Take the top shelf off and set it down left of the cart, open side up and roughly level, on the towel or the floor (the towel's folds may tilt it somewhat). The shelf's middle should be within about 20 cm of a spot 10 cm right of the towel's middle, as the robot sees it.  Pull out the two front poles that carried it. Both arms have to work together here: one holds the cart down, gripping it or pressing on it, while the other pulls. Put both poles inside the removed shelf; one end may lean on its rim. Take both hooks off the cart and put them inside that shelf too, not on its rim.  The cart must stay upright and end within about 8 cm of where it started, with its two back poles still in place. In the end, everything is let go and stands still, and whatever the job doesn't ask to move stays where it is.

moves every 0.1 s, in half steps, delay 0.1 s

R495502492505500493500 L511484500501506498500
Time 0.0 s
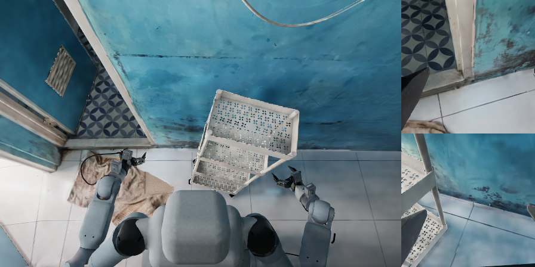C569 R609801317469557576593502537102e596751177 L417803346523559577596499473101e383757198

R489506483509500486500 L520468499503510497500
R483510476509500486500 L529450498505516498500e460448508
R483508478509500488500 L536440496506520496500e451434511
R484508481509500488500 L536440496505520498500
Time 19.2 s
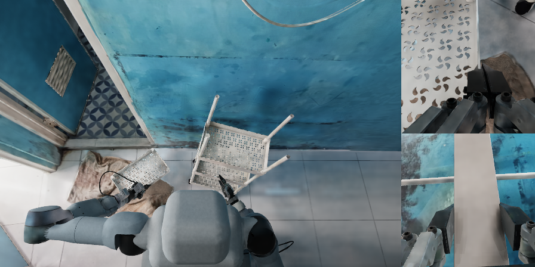C569 R527814309450501587509401506044e583759174 L427857304556569546563502422002e358722246

L488572493499498502499e512560502
L488574493e514564497
L490576494
L491574495
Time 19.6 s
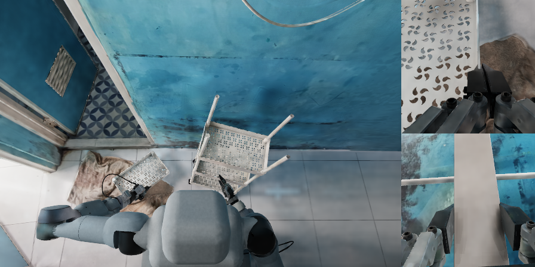C569 R527814309450501587509401506044e583759174 L425872304555570547564502423002e361734248

L493564495
L495554496
L498530495497500501525
L498512493497500501525
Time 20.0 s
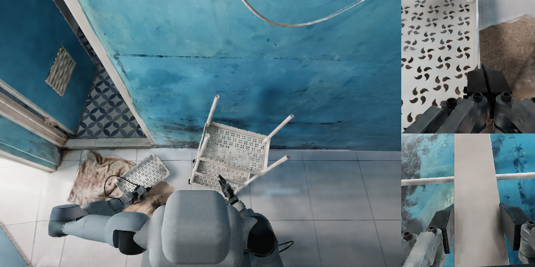C569 R527814309450501587509401506044e583759174 L424883304554570547564502423004e364744250

L500504494500500500519
L500502494500500500506
L503504493
L503502493
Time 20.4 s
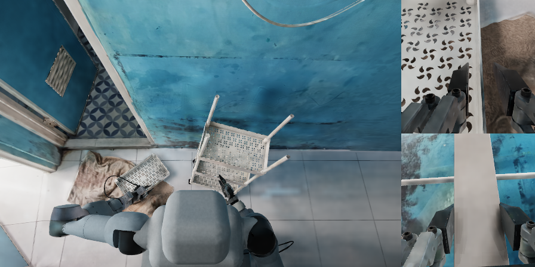C569 R527814309450501587509401506044e583759174 L424883304554570547564503423025e364744250

L505502493
L504488495
L501474498
L497452501
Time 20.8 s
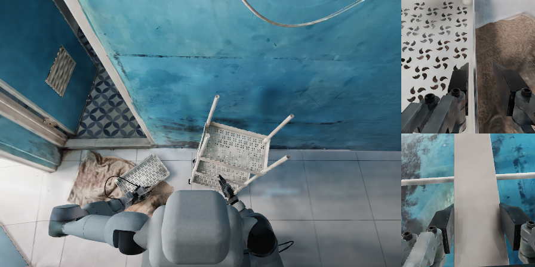C569 R527814309450501587509401506044e583759174 L424883303554570547564502423025e364744250

L500438504
L504456506
L506482507e496492488
L502496505e500502489
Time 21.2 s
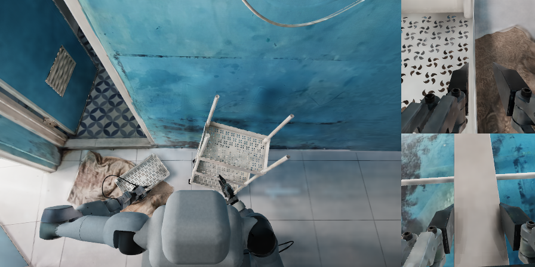C569 R527814309450501587509401506044e583759174 L424874303554570546564502423025e361736248

hold
hold
hold
hold
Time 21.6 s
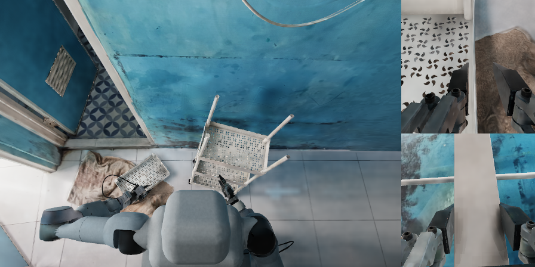C569 R527814309450501587509401506044e583759174 L424874303554570547564502423025e361736247

hold
hold
hold
hold
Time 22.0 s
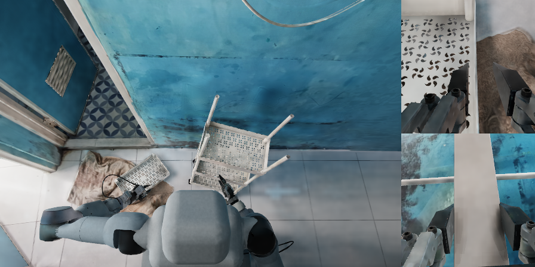C569 R527814309450501587509401506044e583759174 L424874304554570547564502423025e361736247

L501482498501502498500
L504464500502504494500
L519430507504506489500
L534404513506508485500
L549390519508508486500
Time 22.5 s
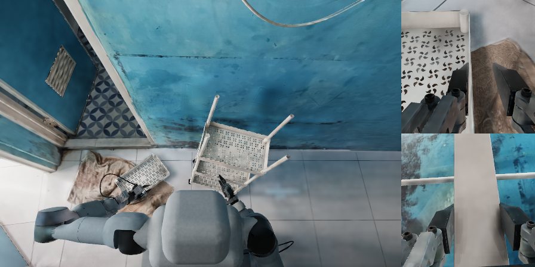C569 R527814309450501587509401506044e583759174 L426864303559566545561500421025e359729246

L559390518508508486500
L566388517506510483500
L563390520506510483500
L560390521508510484500
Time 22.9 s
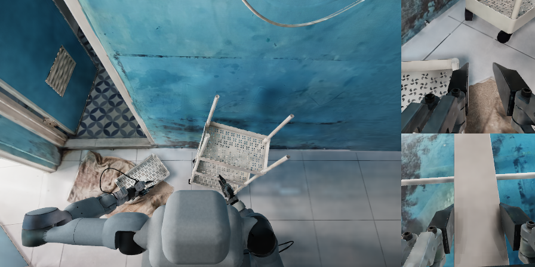C569 R527814309450501587509401506044e583759174 L437842306569558544555497417025e358718243

L561390519508510484500
L562390517508510484500
L562388517508510484500
L562388517508510484500
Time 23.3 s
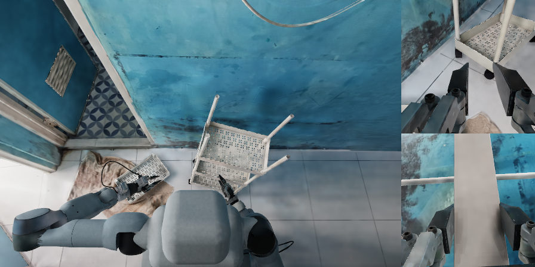C569 R527814309450501587509401506044e583759174 L449821309577548541549496413025e357709241

L559390518508510484500
L559390518508510484500
L557390518508510484500
L558390516508510484500e502474501
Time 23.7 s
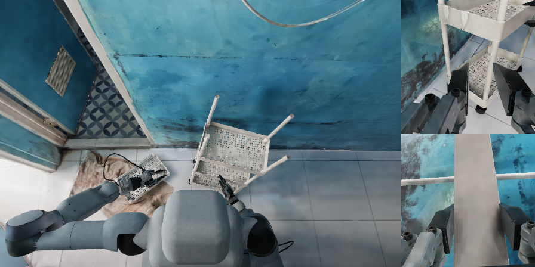C569 R527814309450501587509401506044e583759174 L460799312585537537542494409025e358703239

L558392516508510484500e503478503
L560394510508512486500
L560392512508510486500
L556388515508510484500
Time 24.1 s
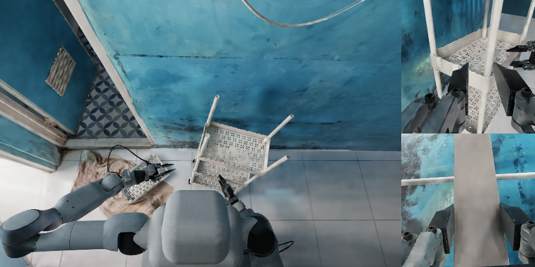C569 R527814309450501587509401506044e583759174 L472777315591526533535494407025e358700239

L555388513508510484500
L551386511508510484500
L551384507508512484500
L547384507510512485507
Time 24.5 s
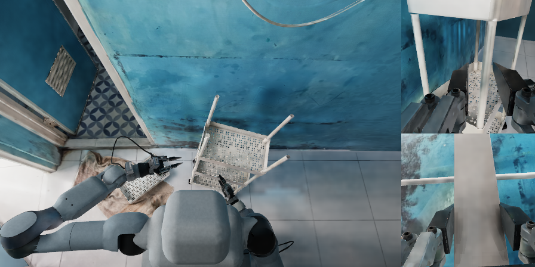C569 R527814309450501587509401506044e583759174 L481758317595515528529494404025e358700238

L545382506510510485507
L542382503510510485510
L539380500510510485507
L530394499508510486508
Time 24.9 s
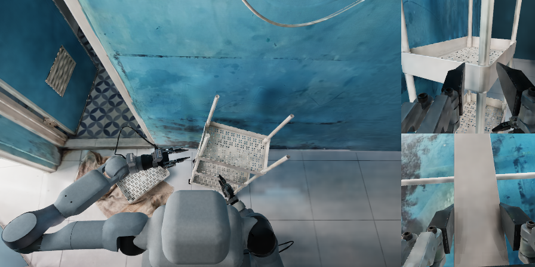C569 R527814309450501587509401506044e583759174 L491732318598502520520496402034e357707239

L527406497507508488505
L516442502505504491500
L508470501504502495500
L502490501
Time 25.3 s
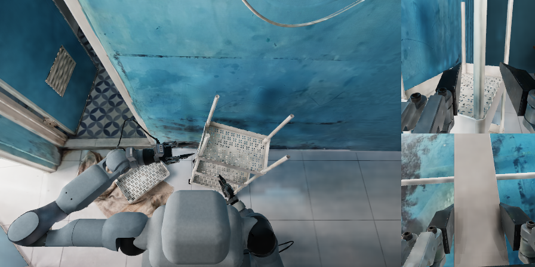C569 R527814309450501587509401506044e583759174 L495717317599495516516499401039e357712242

L499494502
hold
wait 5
L516498502
L531498503
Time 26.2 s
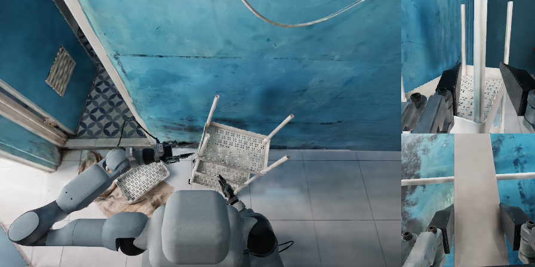C569 R527814309450501587509401506044e583759174 L496716318599494516516499401039e357714244

L544496502500500500494
L549494501502500501494
L543492499503502499495
L534494500
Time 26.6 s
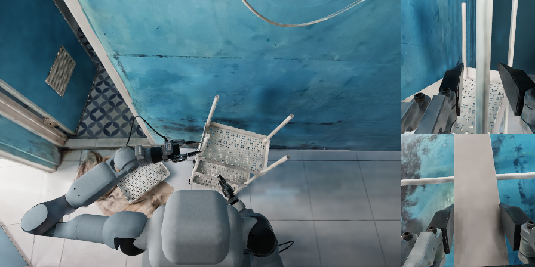C569 R527814309450501587509401506044e583759174 L504716319599494516516499401035e359724251

L521498502500500500466
L510500502498500499466
L504502500500500500478
L503502499500500500487
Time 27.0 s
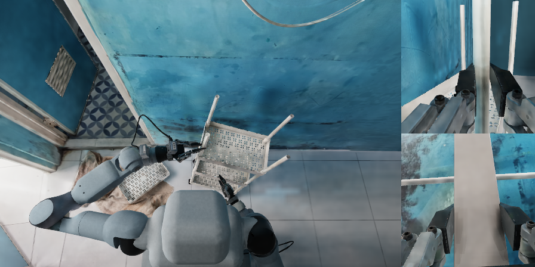C569 R527814309450501587509401506044e583759174 L508715319599494516516499401015e360729255

L503488499499500502487
L504474500499500502487
L504456500
L506444500
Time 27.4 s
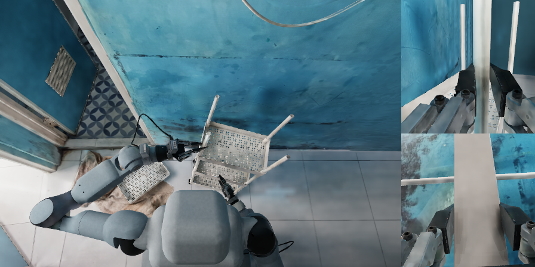C569 R527814309450501587509401506044e583759174 L508712320599495516516498401015e361730257

L506456500e507516520
L505462498e508516518
L503478499
L501492498
